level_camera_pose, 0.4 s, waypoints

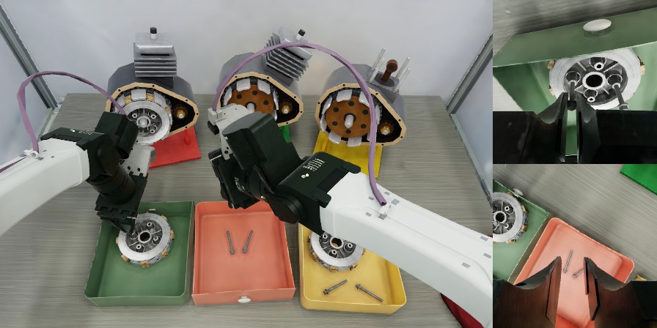R -23 527 346, -44 66 61, 83 4 55, 23. L -236 642 330, 3 99 17, 98 0 -18, 9. Camera 709, 0 80 60, 100 0 0
R494632336456566561583504555023 L441661333503599517598500482009

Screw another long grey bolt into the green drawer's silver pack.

L441661332509599513583500444000
